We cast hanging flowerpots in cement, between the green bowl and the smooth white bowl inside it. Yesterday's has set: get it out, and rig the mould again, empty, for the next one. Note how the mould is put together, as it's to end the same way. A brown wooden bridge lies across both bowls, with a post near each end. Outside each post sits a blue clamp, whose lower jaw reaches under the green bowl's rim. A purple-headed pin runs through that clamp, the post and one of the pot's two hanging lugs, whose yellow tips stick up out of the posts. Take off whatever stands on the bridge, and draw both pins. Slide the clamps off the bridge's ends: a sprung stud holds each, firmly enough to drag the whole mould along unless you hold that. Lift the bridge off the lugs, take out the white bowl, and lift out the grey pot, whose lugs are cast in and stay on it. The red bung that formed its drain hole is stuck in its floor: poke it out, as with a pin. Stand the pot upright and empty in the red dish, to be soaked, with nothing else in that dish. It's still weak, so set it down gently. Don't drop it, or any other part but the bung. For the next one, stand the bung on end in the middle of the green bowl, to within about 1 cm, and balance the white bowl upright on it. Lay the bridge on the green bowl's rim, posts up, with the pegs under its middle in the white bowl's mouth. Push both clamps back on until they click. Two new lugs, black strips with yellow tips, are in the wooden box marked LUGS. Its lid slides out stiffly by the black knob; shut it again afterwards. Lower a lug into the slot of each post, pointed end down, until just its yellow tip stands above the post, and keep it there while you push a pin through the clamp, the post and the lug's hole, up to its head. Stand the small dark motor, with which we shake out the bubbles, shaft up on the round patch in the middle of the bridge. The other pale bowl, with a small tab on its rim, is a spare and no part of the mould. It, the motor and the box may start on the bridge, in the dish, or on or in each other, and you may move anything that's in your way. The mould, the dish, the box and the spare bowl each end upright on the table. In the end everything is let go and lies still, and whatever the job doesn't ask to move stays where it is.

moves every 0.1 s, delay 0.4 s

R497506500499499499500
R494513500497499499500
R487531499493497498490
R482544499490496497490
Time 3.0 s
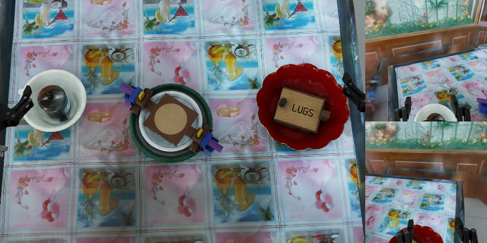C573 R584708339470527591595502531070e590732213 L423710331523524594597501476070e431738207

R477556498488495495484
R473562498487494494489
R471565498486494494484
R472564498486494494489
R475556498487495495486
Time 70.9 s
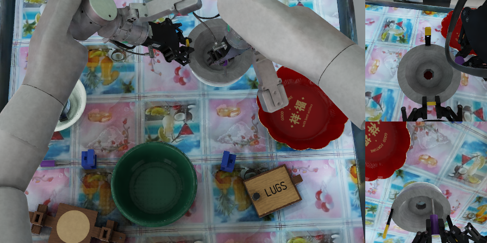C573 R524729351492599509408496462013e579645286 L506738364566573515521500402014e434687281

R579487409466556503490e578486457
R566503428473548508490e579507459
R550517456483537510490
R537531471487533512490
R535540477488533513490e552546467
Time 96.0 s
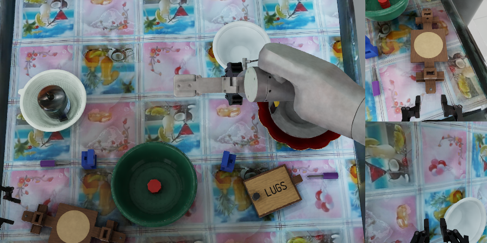C573 R526754351478591536498462593019e595657284 L414760279560579487478500402037e380674217

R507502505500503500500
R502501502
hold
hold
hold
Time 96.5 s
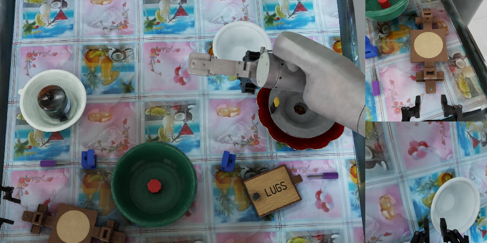C573 R535754358484591539512463592019e597658283 L414760279560579487478500402037e380674217

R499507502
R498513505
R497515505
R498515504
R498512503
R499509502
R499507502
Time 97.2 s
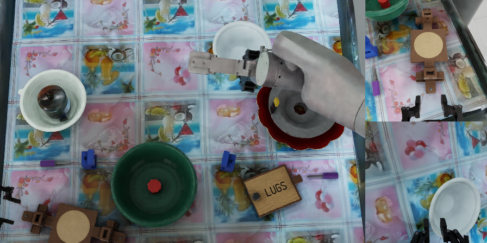C573 R534757359484590539512462592019e595660284 L414760279560579487478500402037e380674217

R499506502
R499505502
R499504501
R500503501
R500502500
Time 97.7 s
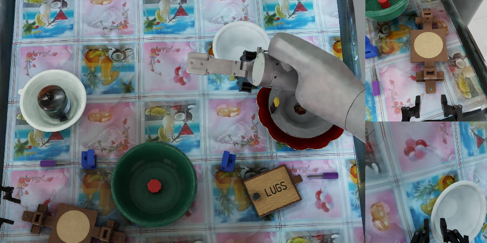C573 R534761361484591539512462592019e593663285 L414760279560579487478500402037e380674217

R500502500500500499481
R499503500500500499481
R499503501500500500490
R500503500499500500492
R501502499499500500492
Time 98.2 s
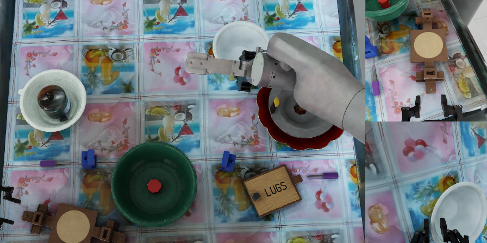C573 R534762362484591539512462592015e592664286 L414760279560579487478500402037e380674217

R500502498499500500492
R500502498
R500502498
R500502498
R500502498
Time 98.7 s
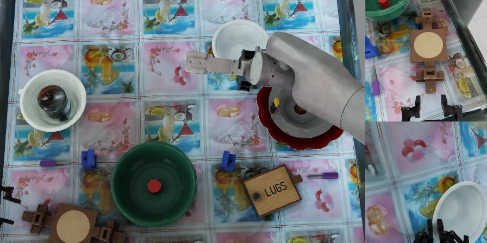C573 R533762362484591539512462592009e592664286 L414760279560579487478500402037e380674217

R500502499
R500502499
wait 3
R500493499 L503505499
R500486499 L507509498
R493476488 L513516496
R486469479502499500492 L518521495
R474464465502496500492 L515517495
R470462457502496501492 L510511496
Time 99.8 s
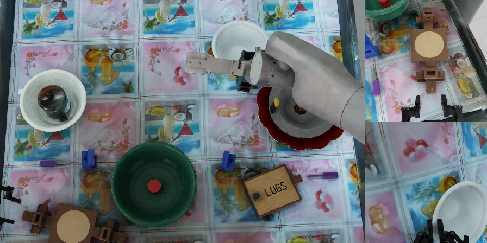C573 R533762361484591538512464592009e592663286 L415761280560579487479501402037e380675217

R465465450501495501492e512495493 L505506498
R465471448501495501492e508502496 L503503498
R463482445501496501492 L502501499500500499463
R463490442501496501492 L502501500500500499463
R461496439500495501492 L501501500500500500475
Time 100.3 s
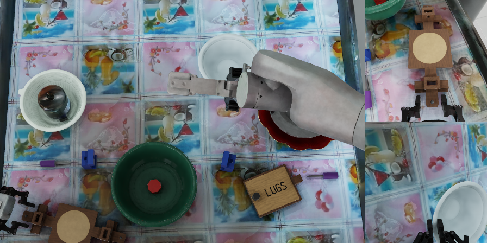C573 R524748344484591538509463593009e597657283 L420768278560579487479500402037e380676218

R461500439500494501492e478510511 L501501500500500500478
R460502439500494501492 L501501500500500500478
R462501443501495500492 L501501500500500500478
R461504443501495501492e455499513
R462506443501494501492e446485512
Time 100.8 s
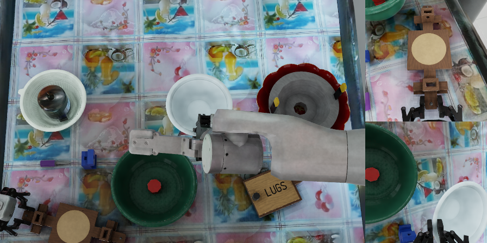C573 R505743311481591536504464593009e592664285 L421769278560579487478500402022e380677219

R473509460502495499492
R480513473502496500492
R490517488e477495502
R497518495e486495501
R500508505
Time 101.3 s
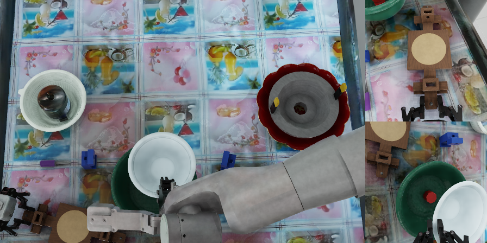C573 R490746285479591535499464593009e576664290 L421769278560579487478500402022e380677219

R499501504
R498498503
R499498502
R499498502
R499498502
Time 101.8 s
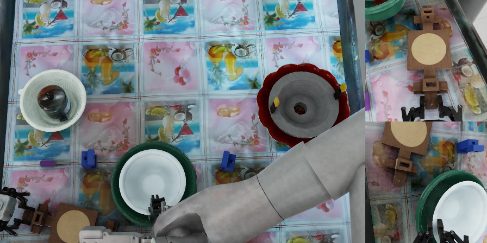C573 R487753280478591535496463593009e566664291 L421769278560579487478500402022e380677219

R499498502
R499498502
R499498502
R499499502
R499499502
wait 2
R501504501
R502509500501500500492
R503512498
R502511498
R501507499
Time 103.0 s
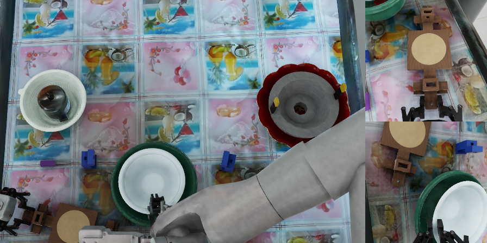C573 R486753281477591536496462593009e566664291 L421769278560579487478500402022e380677219

R500503499
R500501500500500500514
R500501501500500500507
R500501500500500500505e498496500
Re498496500
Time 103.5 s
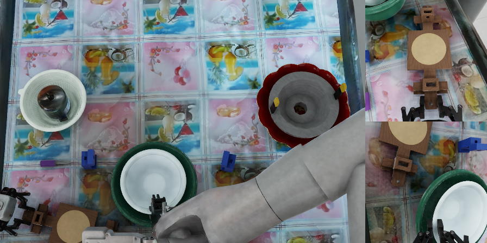C573 R487756281477590537497462592009e566666291 L421769278560579487478501402022e380677219

hold
hold
hold
hold
hold
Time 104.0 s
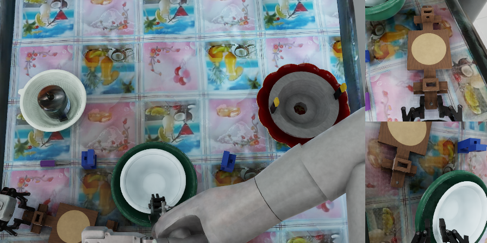C573 R487756281477590537497461592016e566665291 L421769278560579487478501402022e380677219

R502494497
R504487495
R509485500499500502500 L501493500
R514487505497501504500 L501486500
R530492517494503507500 L504468503
R541496527492503510500e580491480 L509454506
R556500535489507512517e595490463 L522451511501498500490
R563499540489508514517 L532455514501496500490
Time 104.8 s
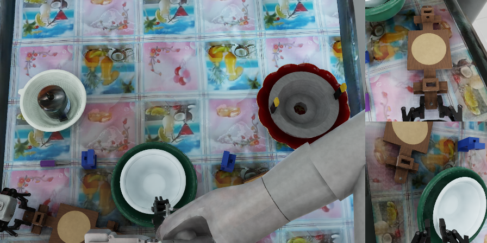C573 R489753279476591535497464593016e571662289 L421768277560579487478500402022e380676218

R566503541489510515526 L548469518501495499490
R566507543489511515517 L558483521502494499490
R557514538491511514511 L565492521501494499490
R550518533493510512500e528517466 L564495520501493499490
R534516519495506508500e516516479 L552496516501492499490
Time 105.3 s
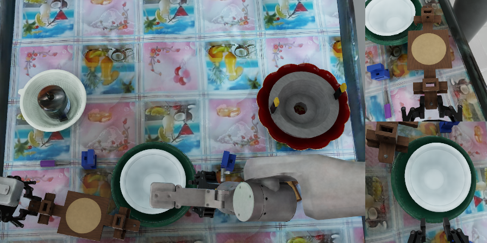C573 R513752294455587518508484598037e609659275 L433747283560579490486499401022e380672217

R523513512496505505500 L540497511501491499490
R509506505498502502500 L523501507501494499490
R505503503 L512506502
L504506500
L501502499
